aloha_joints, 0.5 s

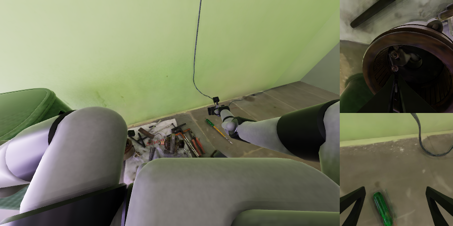R joints -29 0 24 -41 -27 18 -14, 688 -339 154, 73 -13 -67, 3 -98 22, 89. L joints -14 72 -42 -103 -4 39 -39, 385 414 107, 6 11 -99, -89 -45 -10, 5. Torso joints 14. Base. Camera 61 61 750, 70 0 -71, 0 -100 0
[-0.244, 1.263, -0.735, -1.795, -0.065, 0.682, -0.687, 0.06, -0.497, -0.007, 0.421, -0.715, -0.465, 0.308, -0.248, 0.99, 0.014, 0.000, 0.000, 0.000]

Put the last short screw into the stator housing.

[-0.218, 1.210, -0.717, -1.723, -0.101, 0.647, -0.684, 0.00, -0.497, -0.007, 0.421, -0.715, -0.465, 0.308, -0.248, 0.99, 0.014, 0.000, 0.000, -0.001]
